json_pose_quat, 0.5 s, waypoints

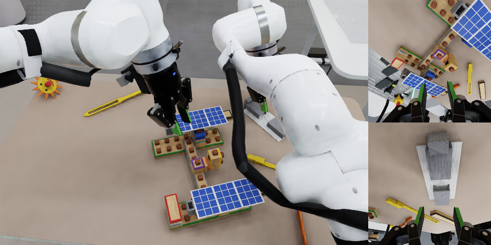R 639 -257 85, -37 -32 -87, 61 -79 3, 55. L 424 13 224, -16 -31 -94, 89 -46 0, 40. Camera 7 -29 738, 63 5 -77, 8 -100 0
{"right": {"position": [0.639, -0.257, 0.085], "rotation": [0.093, 0.917, 0.308, -0.235], "gripper": 0.055}, "left": {"position": [0.424, 0.013, 0.224], "rotation": [0.091, 0.840, 0.513, -0.151], "gripper": 0.040}}

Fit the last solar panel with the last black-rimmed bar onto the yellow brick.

{"right": {"position": [0.637, -0.268, 0.056], "rotation": [0.091, 0.904, 0.342, -0.240]}, "left": {"gripper": 0.041}}
